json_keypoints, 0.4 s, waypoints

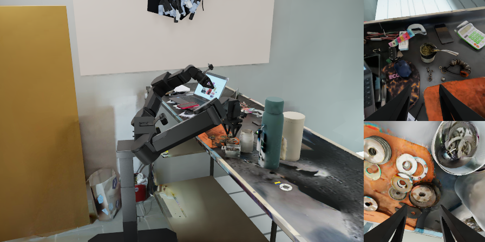R 565 -89 64, 2 3 -100, 48 -87 -2, 46. L 544 318 224, 77 0 -64, 0 -100 -1, 40. Base. Camera 77 -1732 756, 13 93 -34, 99 -13 0
{"right": {"points": [562.7, -92.3, 184.1, 549.2, -59.7, 64.7, 581.4, -117.7, 63.6]}, "left": {"points": [452.0, 317.6, 300.5, 544.1, 288.0, 223.4, 544.0, 348.2, 223.7]}, "base": [0.0, 0.0, 0.000]}

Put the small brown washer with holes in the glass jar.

{"right": {"points": [563.9, -85.0, 146.0, 547.5, -54.0, 26.3, 581.2, -113.3, 25.8]}, "left": {"points": [451.9, 317.3, 300.5, 544.1, 288.2, 223.4, 544.0, 347.6, 223.8]}}
